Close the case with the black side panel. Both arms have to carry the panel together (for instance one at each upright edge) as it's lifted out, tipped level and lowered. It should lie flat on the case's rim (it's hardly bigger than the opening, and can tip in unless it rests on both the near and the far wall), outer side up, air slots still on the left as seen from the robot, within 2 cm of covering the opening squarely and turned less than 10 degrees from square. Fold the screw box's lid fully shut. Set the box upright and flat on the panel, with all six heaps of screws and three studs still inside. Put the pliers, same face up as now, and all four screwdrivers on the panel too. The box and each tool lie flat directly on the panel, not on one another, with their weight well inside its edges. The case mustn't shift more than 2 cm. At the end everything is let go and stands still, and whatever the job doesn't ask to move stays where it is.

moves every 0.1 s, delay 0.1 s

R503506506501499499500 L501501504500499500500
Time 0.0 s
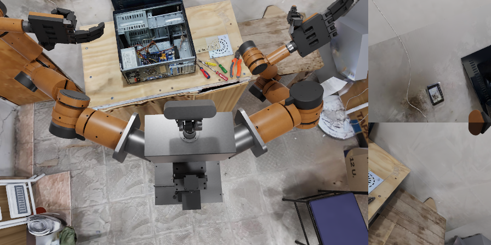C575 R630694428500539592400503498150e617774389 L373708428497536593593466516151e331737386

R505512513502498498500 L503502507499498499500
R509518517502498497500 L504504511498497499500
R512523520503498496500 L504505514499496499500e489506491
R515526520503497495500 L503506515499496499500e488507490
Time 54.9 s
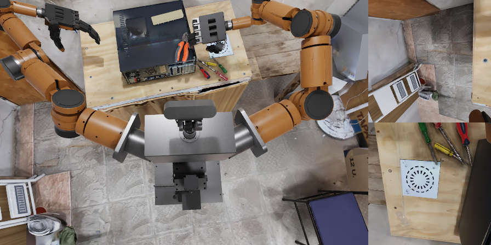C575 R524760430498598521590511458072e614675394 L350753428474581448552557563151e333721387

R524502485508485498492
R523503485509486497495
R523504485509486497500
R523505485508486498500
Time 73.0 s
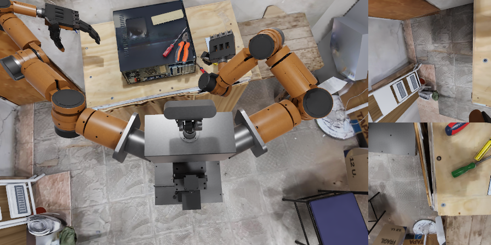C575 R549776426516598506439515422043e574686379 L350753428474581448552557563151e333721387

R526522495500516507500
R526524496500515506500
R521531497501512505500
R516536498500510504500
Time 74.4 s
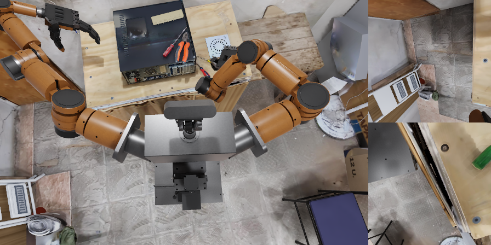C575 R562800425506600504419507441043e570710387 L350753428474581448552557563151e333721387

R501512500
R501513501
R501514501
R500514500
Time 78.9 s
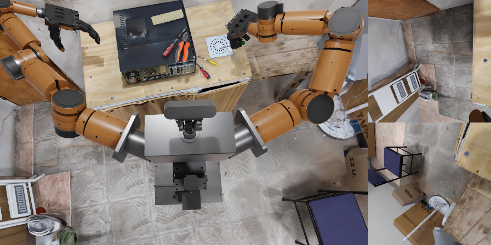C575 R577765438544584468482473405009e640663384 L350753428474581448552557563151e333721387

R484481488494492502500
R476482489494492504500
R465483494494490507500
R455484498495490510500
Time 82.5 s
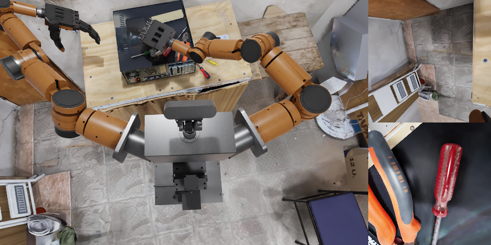C575 R455768431498600507537508408042e571699383 L350753428474581448552557563151e333721387

R500494500
hold
hold
hold
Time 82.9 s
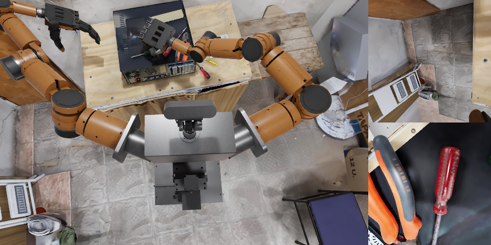C575 R455766431497600507537507408041e572697384 L350753428474581448552557563151e333721387

R507491501
R513482501500502500500
R527485502500505501500
R539491502500506501500
R545495503500508500500
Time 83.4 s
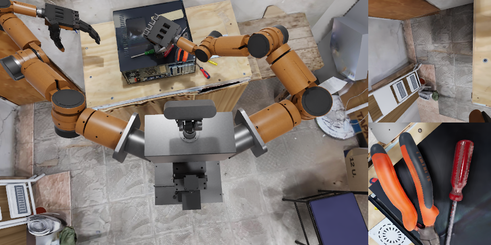C575 R464761432497600507533507406041e577688383 L350753428474581448552557563151e333721387

R547497502500510500500
R548498502499511499500e520480500
R548499502499511499500e520484502
R547501501499512501500
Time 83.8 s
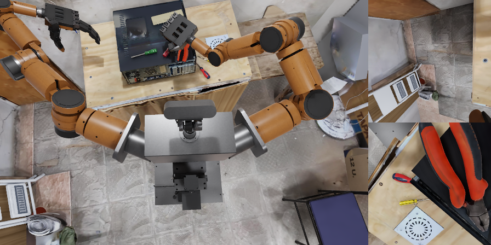C575 R485760434499600507518507402041e585678382 L350753428474581448552557563151e333721387

R548502502500512500500
R548504501500512500500
R548505502500512500500
R547508501499512499500
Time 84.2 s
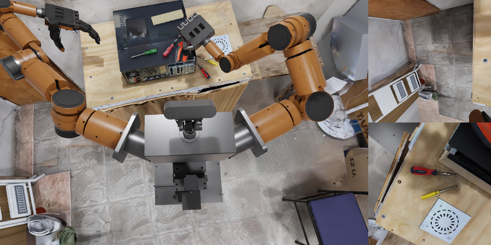C575 R509761436500600507496507400041e590672381 L350753428474581448552557563151e333721387

R547509501499512500500
R546512501500512500500
R546516502500512499500
R541524501500511500500e499514513
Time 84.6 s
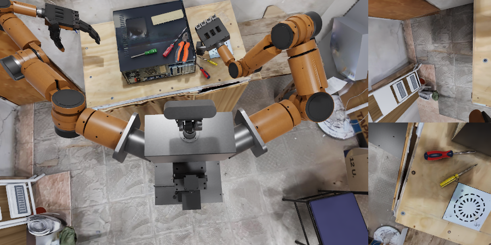C575 R528766437501600506479506402041e592672381 L350753428474581448552557563151e333721387

R538529501500510500500e495521516
R530538500499509499500
R522543500499509499500
R514544499499506500500
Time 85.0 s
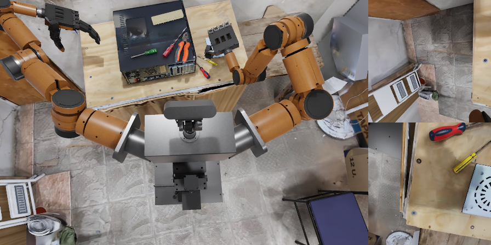C575 R543779439501600506464506407041e588682387 L350753428474581448552557563151e333721387

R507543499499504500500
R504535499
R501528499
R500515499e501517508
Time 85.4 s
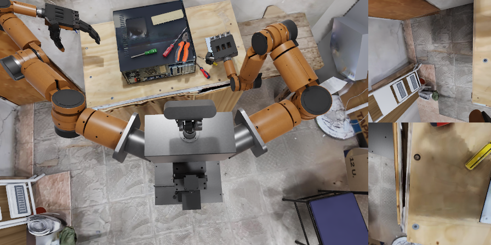C575 R546796439502600505459505409041e582696391 L350753428474581448552557563151e333721387

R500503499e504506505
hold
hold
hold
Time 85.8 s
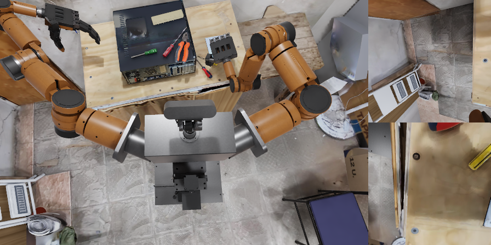C575 R546798439502600505459505409041e582700393 L350753428474581448552557563151e333721387

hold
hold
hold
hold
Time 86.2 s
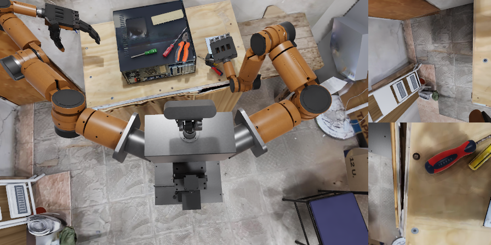C575 R546798439502600505459505409041e582700393 L350753428474581448552557563151e333721387

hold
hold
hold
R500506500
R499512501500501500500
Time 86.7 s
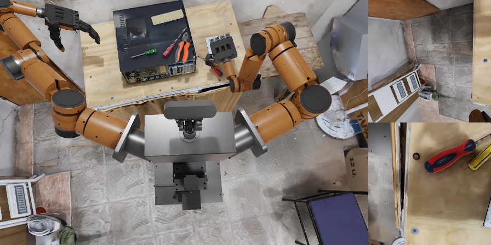C575 R546799439502600505459505409041e581701393 L350753428474581448552557563151e333721387

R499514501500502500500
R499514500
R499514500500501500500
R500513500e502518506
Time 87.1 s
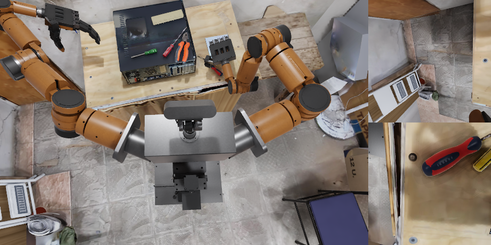C575 R545804439502600505457505410041e580706393 L350753428474581448552557563151e333721387

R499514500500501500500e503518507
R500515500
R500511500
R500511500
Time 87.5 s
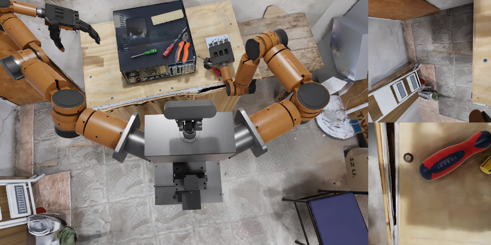C575 R545810439502600505456505411041e580713395 L350753428474581448552557563151e333721387

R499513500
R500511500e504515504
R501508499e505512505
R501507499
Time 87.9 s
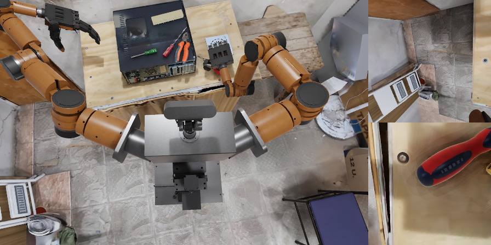C575 R545814440501600506456506410040e580718396 L350753428474581448552557563151e333721387

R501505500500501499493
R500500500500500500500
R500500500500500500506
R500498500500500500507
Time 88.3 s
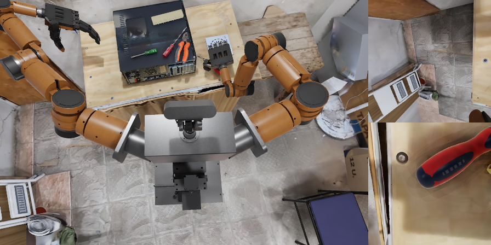C575 R545814440501600506456506411035e581719396 L350753428474581448552557563151e333721387

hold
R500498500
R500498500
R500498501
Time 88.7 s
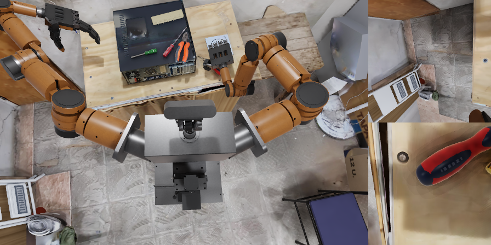C575 R545813440501600506456506411040e581718396 L350753428474581448552557563151e333721387

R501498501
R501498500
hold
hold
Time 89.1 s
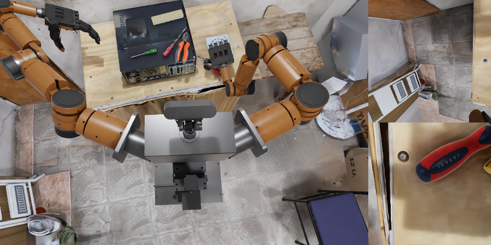C575 R545813440501600506456506411041e581717396 L350753428474581448552557563151e333721387

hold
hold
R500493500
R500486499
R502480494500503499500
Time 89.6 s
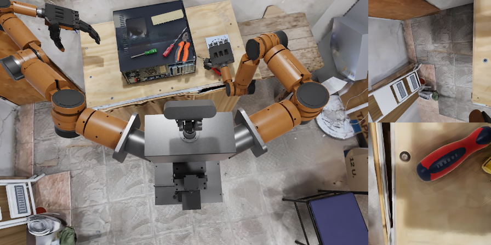C575 R545810440502600505456506410041e581714396 L350753428474581448552557563151e333721387

R504476489500506499500
R506480479501511500506
R509484471501514499506e489507495
R508493468500513499500e488513495
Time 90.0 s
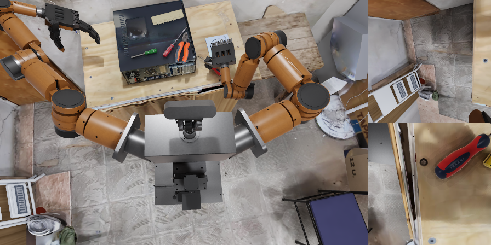C575 R549801433504600507444508418047e579711394 L350753428474581448552557563151e333721387

R509500469500513500500
R507504475499508499500
R505507481499504499500
R503504490e491501492
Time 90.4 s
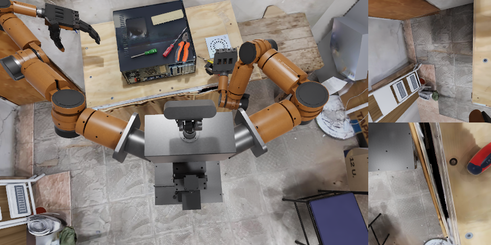C575 R553801422506600506432509428047e574717391 L350753428474581448552557563151e333721387

R500501497e494495494
hold
hold
hold
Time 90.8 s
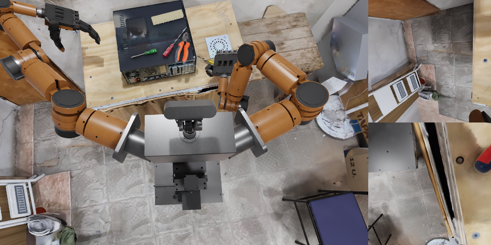C575 R553801420506600506431509428047e572717390 L350753428474581448552557563151e333721387

R500506500
R500512500
R501513500500499500500
R501513500
R501513500e495506495
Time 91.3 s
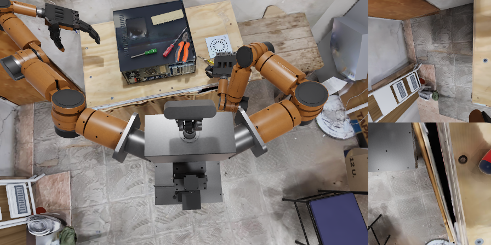C575 R554806420506600506431509428047e571721389 L350753428474581448552557563151e333721387

R500513500e494506494
R499508501
R500509500
R500512500
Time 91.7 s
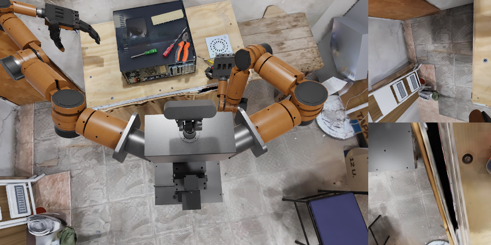C575 R554811420506600506431509428047e570723388 L350753428474581448552557563151e333721387

R500507500
R500503500
R500503500
hold
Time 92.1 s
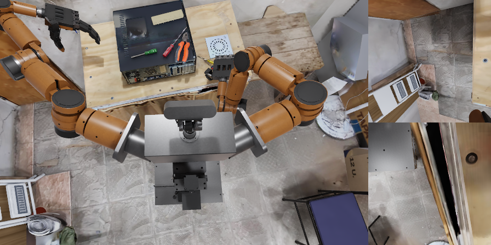C575 R554814421506600506431509428047e570726387 L350753428474581448552557563151e333721387

R501500500
R502501501500499500489
R502501502500499500489
R502500502500500500491
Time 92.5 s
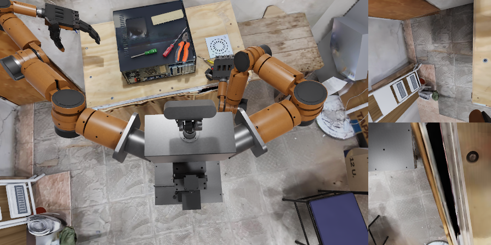C575 R554814421506600506432509427036e570726388 L350753428474581448552557563151e333721387

R501500501500500500491
R501499501500500500493
R501497500500500500495
R500493500500500500492
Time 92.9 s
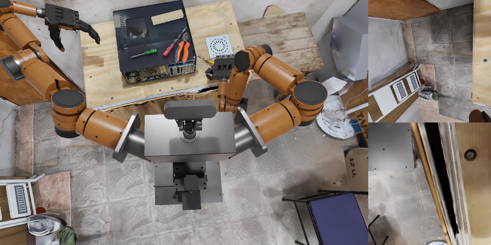C575 R554814421506600506432509427023e570725388 L350753428474581448552557563151e333721387

R500490500500500500493
R500480500
R500471501
R500482501
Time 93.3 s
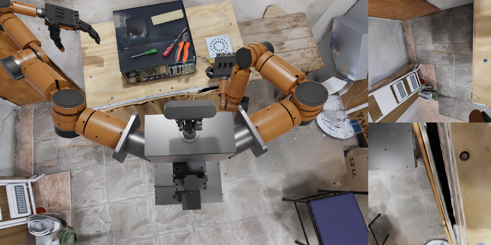C575 R554807421506600506432509427015e571721389 L350753428474581448552557563151e333721387

R500496500
hold
hold
R497489513503500502500
R494479525505500503500
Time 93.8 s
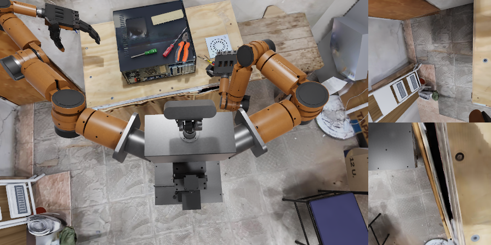C575 R554802423505600508432509427015e573715389 L350753428474581448552557563151e333721387

R494471532507498504500
R493465537508497505500
R493463537507496504500
R492462536507495505500
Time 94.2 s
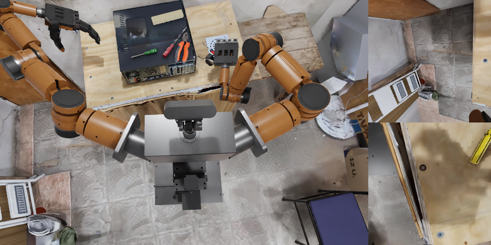C575 R550790436498599516434511425015e577707391 L350753428474581448552557563151e333721387

R490462535506493505500
R489461534506491504500
R486460532506489504500
R482460529504487504500
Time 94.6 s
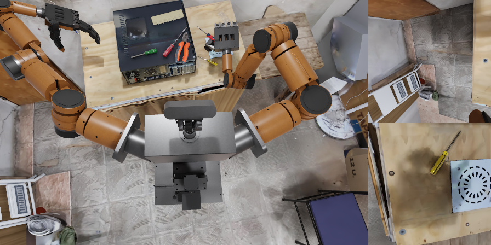C575 R544774451488596524444514418015e585694393 L350753428474581448552557563151e333721387

R478464523503485503500
R475467519503484502500
R473472513502484501500e523484501
R471477509502484501500e522488502
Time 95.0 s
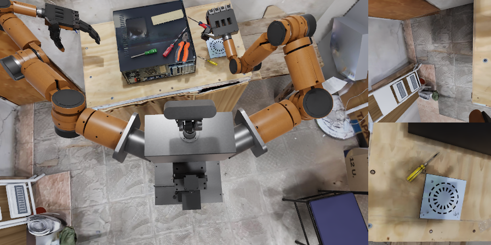C575 R532759459478595523465515407015e595683392 L350753428474581448552557563151e333721387

R470482506501483501500
R469485502501483499500
R468488501501484498500
R466491499501483498500
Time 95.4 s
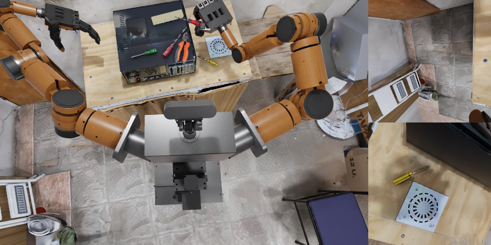C575 R517752460473595518492516402015e601679393 L350753428474581448552557563151e333721387

R465494499501483497500
R463497499501484496500
R459500497501484495500
R456503497500484494500
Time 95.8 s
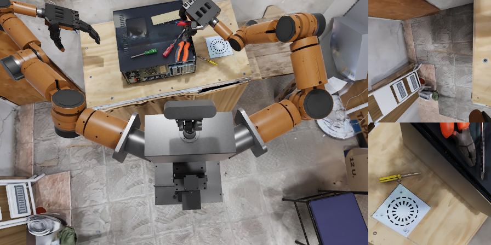C575 R500750458474596511519516403015e600681393 L350753428474581448552557563151e333721387

R455506497500486493500
R454508497501488493500e477521503
R453511492500490493500e472523500
R453513490500492493500
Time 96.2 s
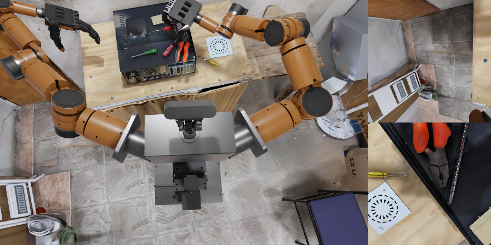C575 R480753455483598506540513409015e590688393 L350753428474581448552557563151e333721387

R456515485501493491500
R459518481502494490500
R474521487502496494500
R490525493502498497500
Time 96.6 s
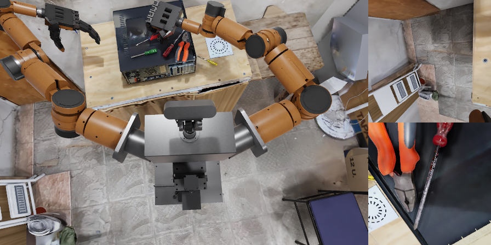C575 R462760448494600506550508414015e576697387 L350753428474581448552557563151e333721387

R498520497
R500514499
R500509500
R500506500
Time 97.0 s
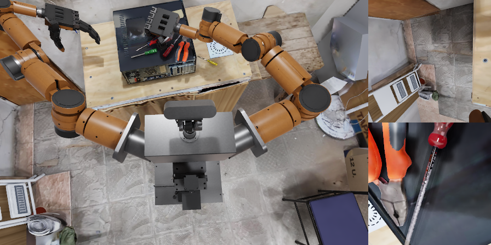C575 R461768447496600507551508415015e573703387 L350753428474581448552557563151e333721387

R500503499500500500519
R500501499500500500519
hold
hold
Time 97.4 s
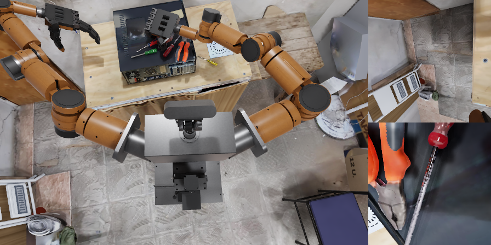C575 R461769447496600507551508415033e573703387 L350753428474581448552557563151e333721387

hold
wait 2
R501500499500500500516
R501500498500500500516
R500495498
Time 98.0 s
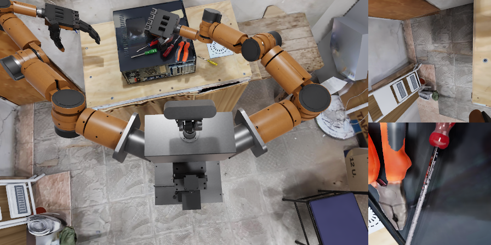C575 R461769447496600507551508415048e574703388 L350753428474581448552557563151e333721387

R500491499e505493503
R501494500e505496503
R500498499
hold
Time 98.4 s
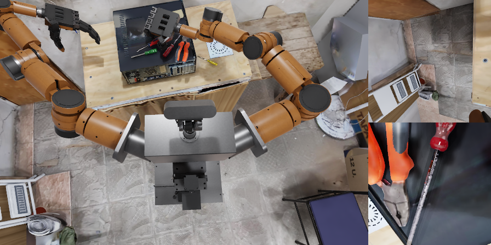C575 R461767446496600507551508415048e575701388 L350753428474581448552557563151e333721387

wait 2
R504491500500501500500
R509483499
R515485498500503501500
R520489498500505500500
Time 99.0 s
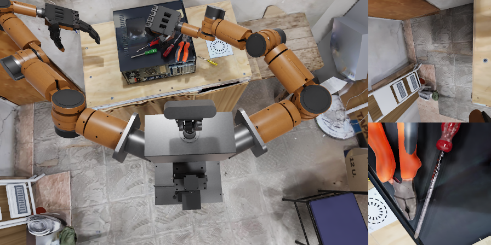C575 R464763446496600508550508414048e578696388 L350753428474581448552557563151e333721387

R524492497498506500500
R526493497499506501500
R530494496500507500500
R534494496500509500500
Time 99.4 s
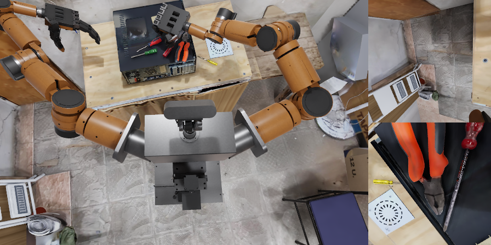C575 R475759445497600507542508409048e585685388 L350753428474581448552557563151e333721387

R538495495499511500500
R542495494499512500500
R546495494500514500495e512475484
R549497494500515500495e511477483
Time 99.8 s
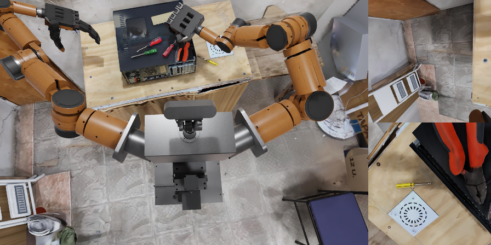C575 R493757444498600508525508403046e590674381 L350753428474581448552557563151e333721387

R548500493499515500500
R549501494499516499500
R548505492499516500500
R548508493500516500500
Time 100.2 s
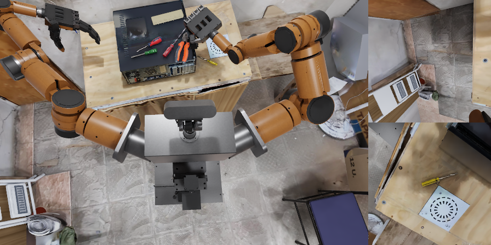C575 R517757441500600507497507400043e592666373 L350753428474581448552557563151e333721387

R546515493500515500500e497500497
R544521493499515500500e495506504
R538531494499515499500
R531538495500514499500
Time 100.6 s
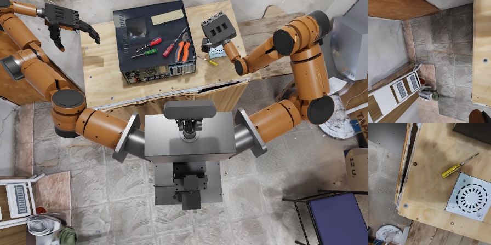C575 R535764440501600507476507403043e589667372 L350753428474581448552557563151e333721387

R523545495499512499500
R516548496499511499500e480543525
R509546497499508500500e487545529
R505546497498505500500
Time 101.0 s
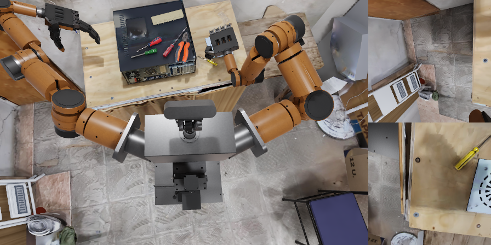C575 R544783439502600506458507409043e579682379 L350753428474581448552557563151e333721387

R504537498
R502528499e500531517
R501515500e504519514
R502505499
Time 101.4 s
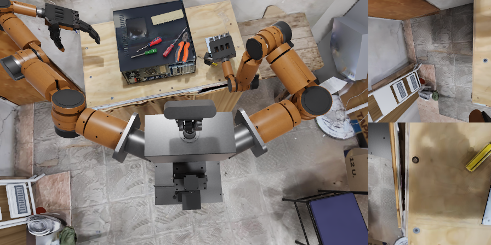C575 R545798439503600505456506411043e576697386 L350753428474581448552557563151e333721387

hold
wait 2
R500506500
R500512501
R501514500
